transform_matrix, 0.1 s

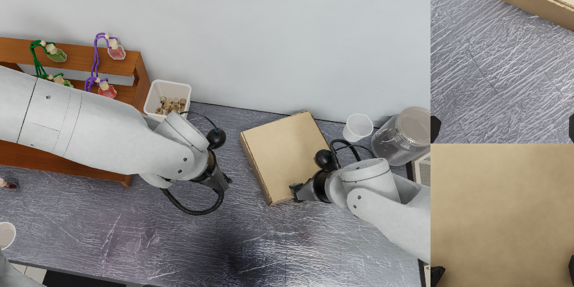R 371 -185 65, 32 17 -93, 47 -88 0, 81. L 340 59 140, 25 -18 -95, -58 -82 0, 82. Camera 106 9 815, 40 7 -91, 17 -99 0
right matrix: 0.822 0.473 0.316 0.371 0.441 -0.881 0.172 -0.185 0.360 -0.002 -0.933 0.065; gripper: 0.081
left matrix: 0.779 -0.577 0.247 0.340 -0.549 -0.817 -0.176 0.059 0.303 0.002 -0.953 0.140; gripper: 0.082

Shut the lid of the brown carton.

right matrix: 0.825 0.473 0.311 0.371 0.441 -0.881 0.170 -0.185 0.354 -0.003 -0.935 0.062; gripper: 0.082
left matrix: 0.779 -0.577 0.247 0.340 -0.549 -0.817 -0.176 0.059 0.304 0.002 -0.953 0.140
